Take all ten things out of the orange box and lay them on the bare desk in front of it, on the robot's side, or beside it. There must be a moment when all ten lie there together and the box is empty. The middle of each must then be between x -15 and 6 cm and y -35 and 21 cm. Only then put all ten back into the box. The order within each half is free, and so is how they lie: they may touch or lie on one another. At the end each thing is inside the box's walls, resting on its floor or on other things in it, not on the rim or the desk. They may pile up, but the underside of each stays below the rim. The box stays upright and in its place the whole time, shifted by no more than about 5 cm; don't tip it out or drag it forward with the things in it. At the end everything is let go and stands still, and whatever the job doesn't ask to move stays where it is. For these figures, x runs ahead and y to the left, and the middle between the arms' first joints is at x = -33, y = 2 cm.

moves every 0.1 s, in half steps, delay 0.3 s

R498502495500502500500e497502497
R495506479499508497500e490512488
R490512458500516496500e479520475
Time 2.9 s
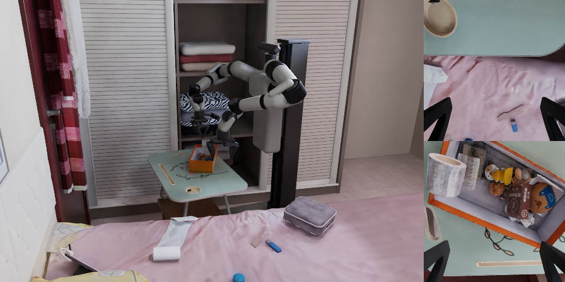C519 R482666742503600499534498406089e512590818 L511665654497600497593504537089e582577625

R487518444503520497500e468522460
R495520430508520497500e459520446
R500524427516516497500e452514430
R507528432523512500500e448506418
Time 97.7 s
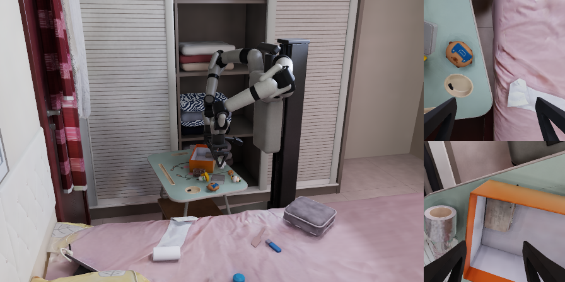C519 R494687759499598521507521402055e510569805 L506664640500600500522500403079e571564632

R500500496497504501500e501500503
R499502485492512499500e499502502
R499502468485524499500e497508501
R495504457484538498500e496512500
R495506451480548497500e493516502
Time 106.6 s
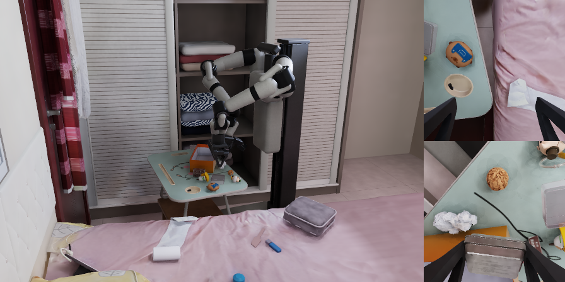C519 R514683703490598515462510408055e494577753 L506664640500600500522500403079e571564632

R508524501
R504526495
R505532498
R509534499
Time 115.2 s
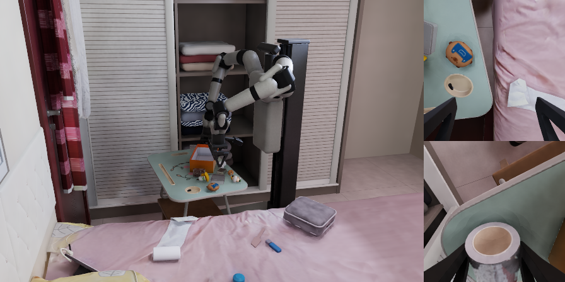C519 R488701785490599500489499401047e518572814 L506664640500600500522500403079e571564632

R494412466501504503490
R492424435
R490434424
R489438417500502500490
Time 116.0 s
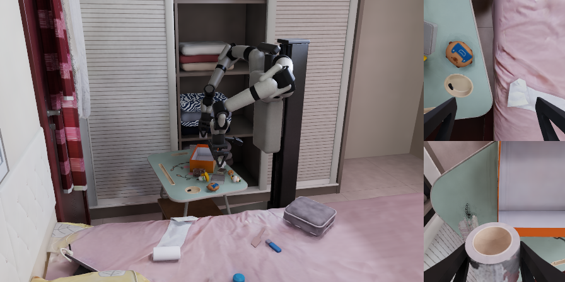C519 R485673765489599501487500401047e528560816 L506664640500600500522500403079e571564632

R503500503
R503500503
R503500503
R503500503
hold
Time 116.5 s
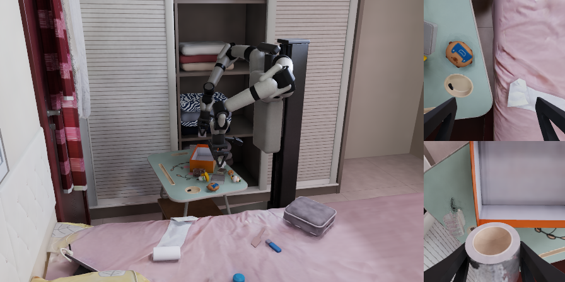C519 R485671762489599500488499401047e527560815 L506664640500600500522500403079e571564632

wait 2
R496512494e485506494
R488546476503502499490e450528479
R488584448e412556460
R504608422e398582448
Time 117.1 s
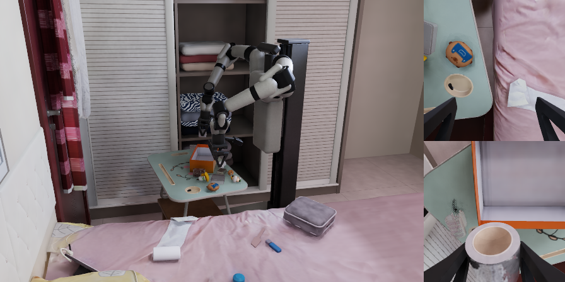C519 R484671762488599501487499401047e523562813 L506664640500600500522500403079e571564632

R515604416497498497490e413586448
R518574434e444566462
R513534466e477532483
R502508488
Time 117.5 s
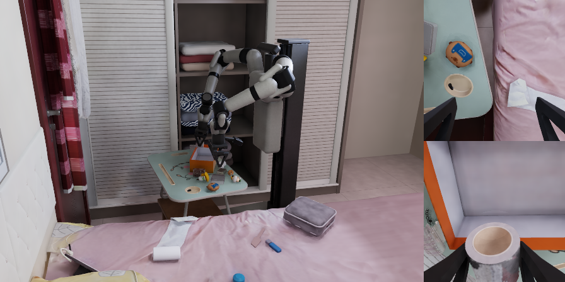C519 R482689751489599502484500401047e511571807 L506664640500600500522500403079e571564632

R492500499
R494500500
R496500500
hold
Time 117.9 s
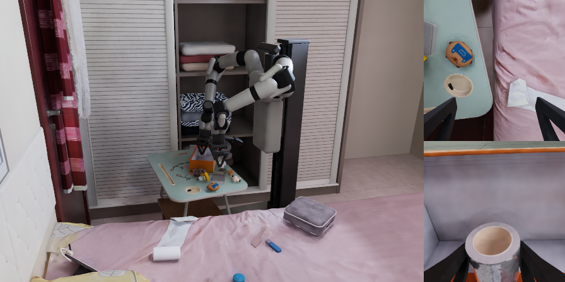C519 R485693746490600501485500401047e506577804 L506664640500600500522500403079e571564632

hold
hold
R498512499
R497524501
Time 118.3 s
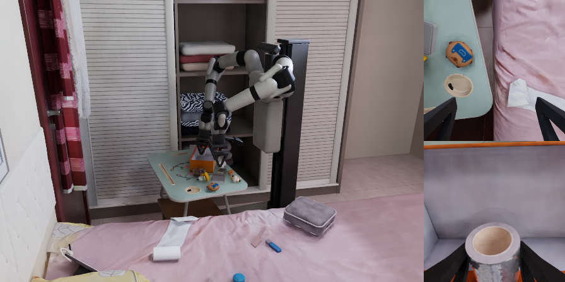C519 R484693746489599501486500401047e506578804 L506664640500600500522500403079e571564632

R501524503498498499490
R501522496
R495526496
R497526497
R503518493
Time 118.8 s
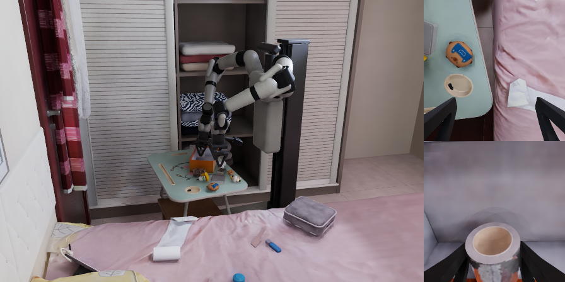C519 R483697748489599502486500401047e505579803 L506664640500600500522500403079e571564632

R505512493
R502506494499498497514
R506504496499498497509
R507488494499500497508
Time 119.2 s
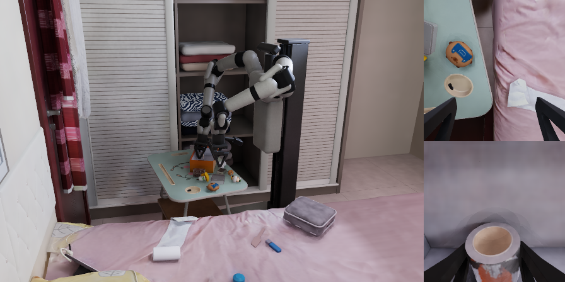C519 R481701748489599502486500401047e504582802 L506664640500600500522500403079e571564632

R508474497
R506448496
R501432503
R493422523502498501500
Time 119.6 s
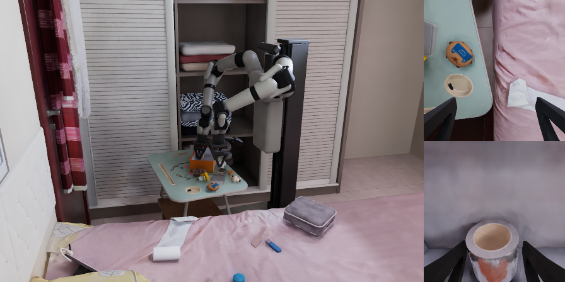C519 R481700747489599501486500401055e504581802 L506664640500600500522500403079e571564632

R490420543504494500500
R482428570508494501500
R478436580510492502500
R481444585511490500500
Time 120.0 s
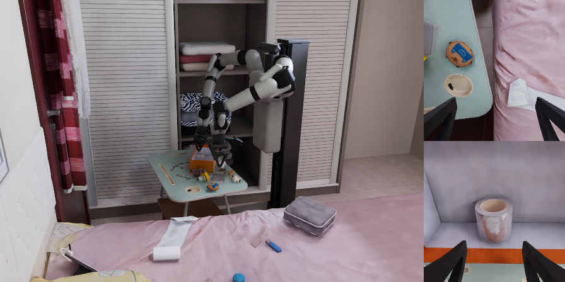C519 R480685750489599502490501401055e510571806 L506664640500600500522500403079e571564632

R476444585510490502500
R481466555506496502500
R494488517
R507500494
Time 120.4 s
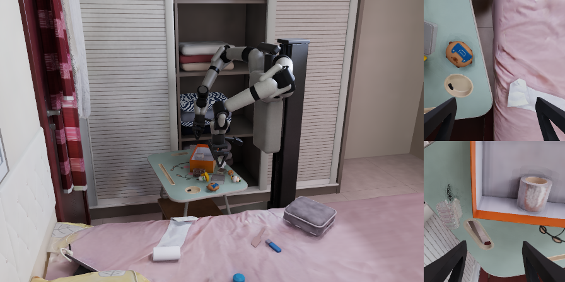C519 R476673766488599508497508400055e519562811 L506664640500600500522500403079e571564632

R508502495
R508502495
R507502494
R504500495
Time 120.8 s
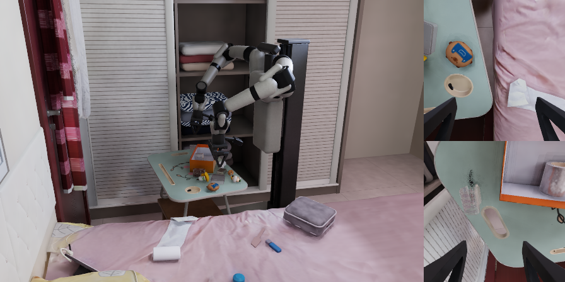C519 R473671770487599510495509401055e522560813 L506664640500600500522500403079e571564632

R504500495
R503500497
hold
hold
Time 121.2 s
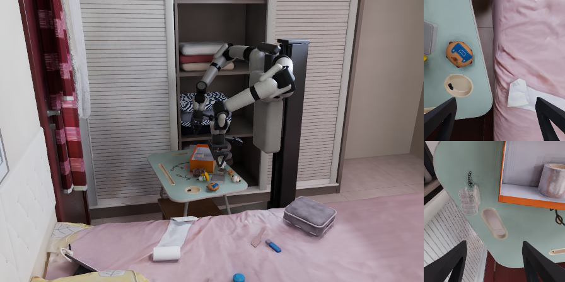C519 R474671769487599509496509400055e522560813 L506664640500600500522500403079e571564632

hold
R490530520e486512497
R471594564e459542489
R468646608506500500500e442570484
R489628596507500498500e454566487
R507564539e477534493
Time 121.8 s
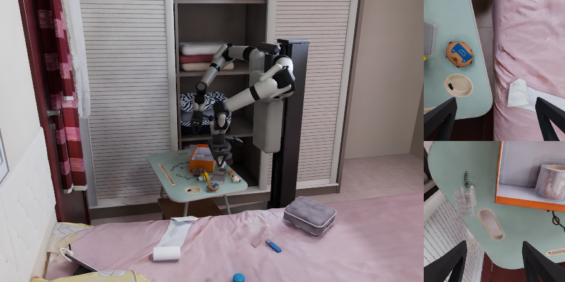C519 R472675771487599507498507400055e521562812 L506664640500600500522500403079e571564632

R499514504
R484496496
R489498500
R491498501
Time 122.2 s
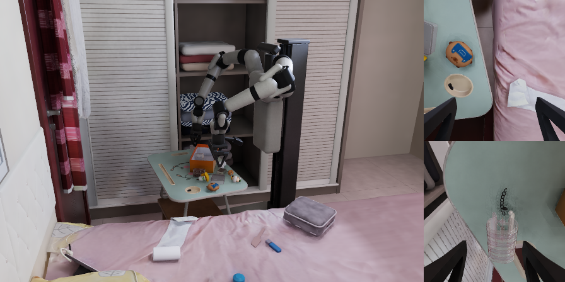C519 R472695786490599510498510401055e513572810 L506664640500600500522500403079e571564632

R490498503
R493498502
R496498500
R496498500
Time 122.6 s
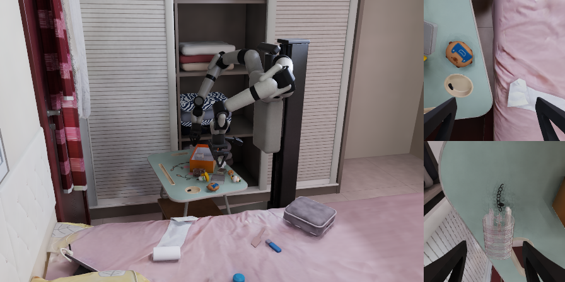C519 R471695785489599510498510400055e513572810 L506664640500600500522500403079e571564632

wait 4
R500512500
R500524500
R503522497
R511528498
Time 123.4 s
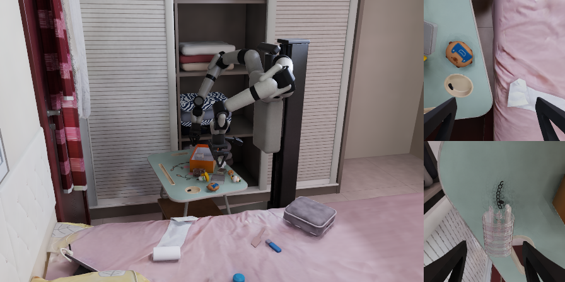C519 R470694785488599510498510401055e513572810 L506664640500600500522500403079e571564632

R507530498
R509524499
R509518499
R504514500
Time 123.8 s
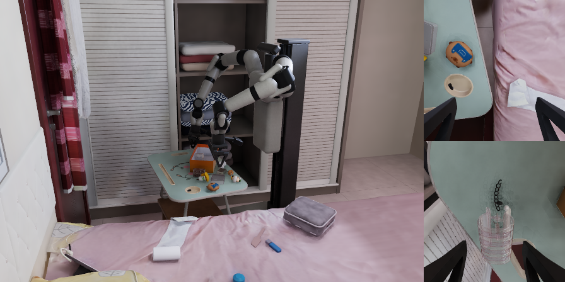C519 R469698785487599510498510401055e511574809 L506664640500600500522500403079e571564632

R504510500501500498460
R507506498499500497460
R506504500501500498460
R508504501501500498469
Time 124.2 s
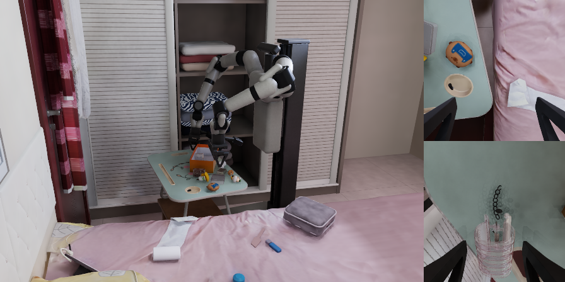C519 R469701785487599510498510401048e510576808 L506664640500600500522500403079e571564632

R508504501501500498469
R508504501501500498469
R504488501
R504472501
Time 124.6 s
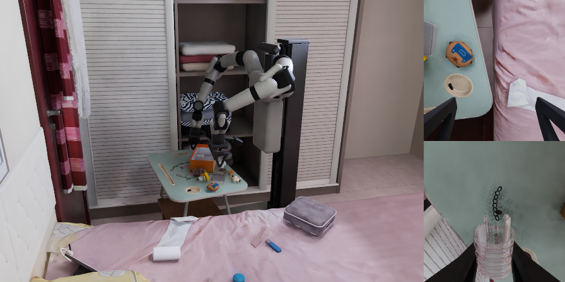C519 R469701784487599510498510401032e511575809 L506664640500600500522500403079e571564632

R503440499
R498416506
R509408482499506502490
R524410458499512502490
R542422435500516500490
R540430428499518502490
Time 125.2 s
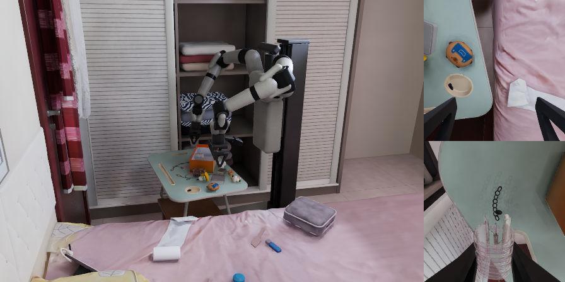C519 R470690783488599510498510401032e515569811 L506664640500600500522500403079e571564632

R522460459499510502490
R505486491
R496498511
R499498508
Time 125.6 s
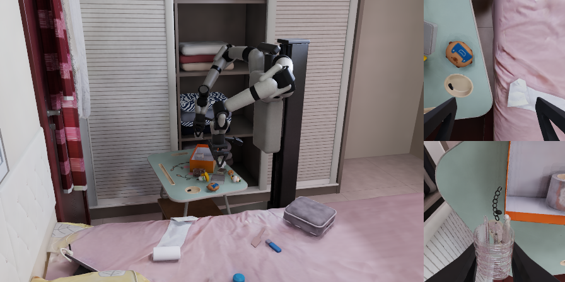C519 R479674769489599510490508401032e522562813 L506664640500600500522500403079e571564632

R499498508
R500498506
R500500504
hold
